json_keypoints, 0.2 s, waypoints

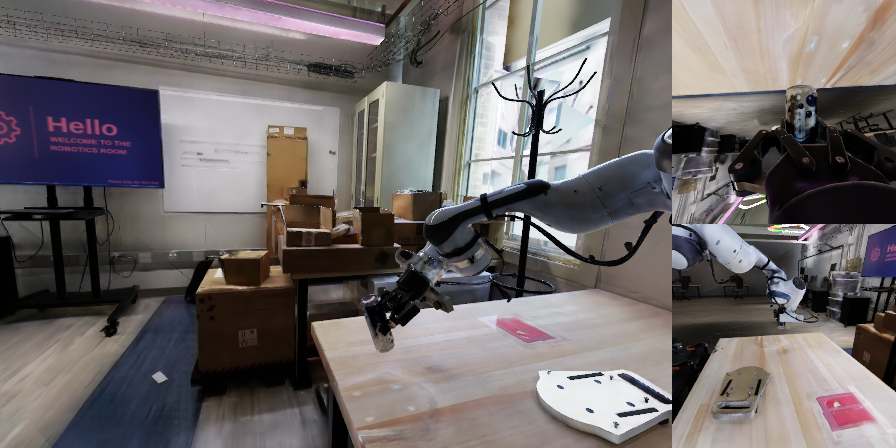R 648 210 144, -12 73 -67, -99 -7 11, 53. Camera 53 513 495, 95 -29 -14, -29 -96 3
{"arm": {"points": [663.4, 122.5, 225.0, 684.5, 212.6, 140.4, 612.4, 207.5, 148.2]}}

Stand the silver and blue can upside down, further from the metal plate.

{"arm": {"points": [656.8, 143.1, 180.8, 654.9, 251.6, 126.9, 622.1, 246.3, 127.7]}}
